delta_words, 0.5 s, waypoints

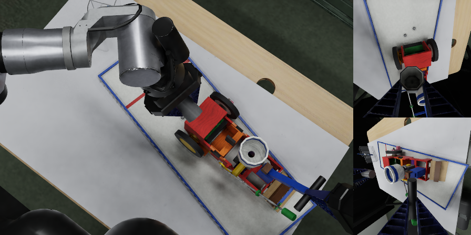R 267 999 91, -50 74 45, 55 67 -50, 15. L 22 1015 277, 27 96 -7, 75 -17 64, 38. Camera 1197, 0 97 24, 100 0 0

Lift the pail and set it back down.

R close 15 L left 137 down 46 away 81 tipaway 27 cw 8 tipleft 18 close 38
